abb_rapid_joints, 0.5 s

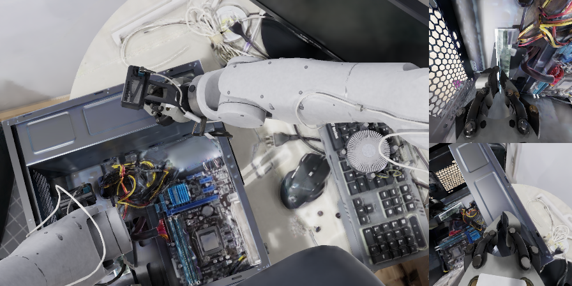R joints -153 73 131 -84 24 -4 5, 548 16 207, 42 61 -67, 82 -57 0, 0. L joints -33 -74 66 -107 -76 30 -12, 350 203 80, 5 10 -99, -3 -99 -10, 1. Camera 204 38 1277, 20 -10 -97, -43 -90 0
T_ROB_R: MoveAbsJ [-152.7,72.9,131.4,-83.5,24.3,-4.2,5.4], vmax, fine, tool0;
T_ROB_R: g_MoveTo 0.0;
T_ROB_L: MoveAbsJ [-32.7,-73.7,66.1,-106.7,-76.3,29.9,-11.6], vmax, fine, tool0;
T_ROB_L: g_MoveTo 0.7;

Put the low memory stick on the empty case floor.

T_ROB_L: MoveAbsJ [-28.4,-74.2,64.1,-104.0,-75.8,31.7,-10.3], vmax, fine, tool0;
T_ROB_L: g_MoveTo 18.5;
